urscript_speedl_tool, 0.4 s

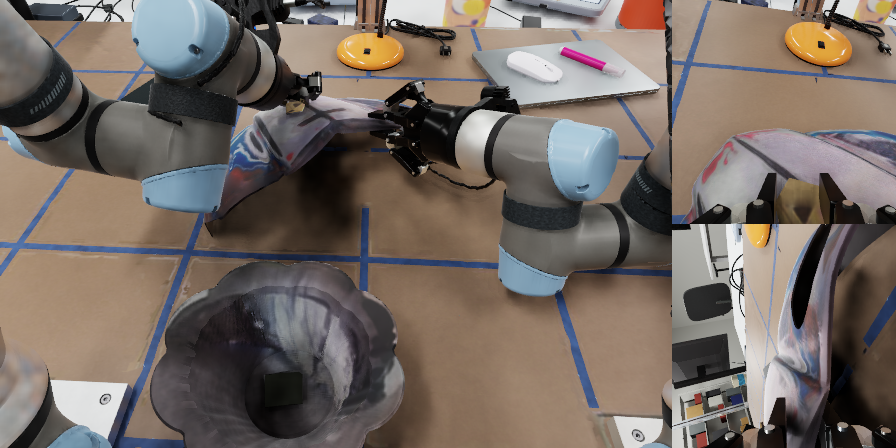R 60 394 571, -62 34 71, 13 93 -34, 22. L -66 373 610, 24 64 73, 97 -18 -15, 30. Camera 481, -1 73 68, 100 1 0

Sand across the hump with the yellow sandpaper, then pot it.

speedl(in_tool([0.000, 0.000, 0.000, 0.00, 0.00, 0.00]), a=5) # right
rq_move(254) # right
speedl(in_tool([-0.015, -0.028, -0.019, -0.08, 0.08, -0.04]), a=5) # left
rq_move(253) # left
